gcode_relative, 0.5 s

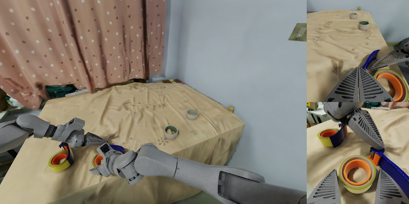R 425 298 25, 45 59 -67, 79 -61 1, 118. L 513 311 73, 29 -69 -66, -92 -39 0, 0. Base. Camera 48 25 645, 84 0 -55, 0 -100 -1

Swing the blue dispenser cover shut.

T1 G91 G1 X-2.2 Y-2.6 Z27.6 A-0.1 B0.2 C-0.3 S120.0
T2 G91 G1 X0.3 Y0.2 Z0.0
